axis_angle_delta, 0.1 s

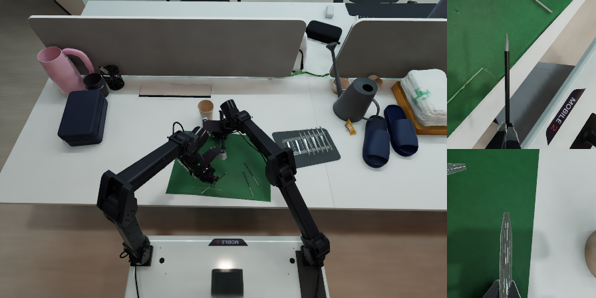R 512 61 16, 19 57 -80, 97 4 26, 9. L 240 53 113, -23 -45 -86, -65 -59 49, 2. Camera -102 11 958, 49 0 -87, 0 -100 0

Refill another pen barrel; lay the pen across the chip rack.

right position: -1.0 -1.2 1.8; rotation: -0.64 0.55 -0.54 2.0; gripper: 0.0
left position: 0.0 0.0 0.0; rotation: 0.57 0.77 0.29 0.1; gripper: 0.0
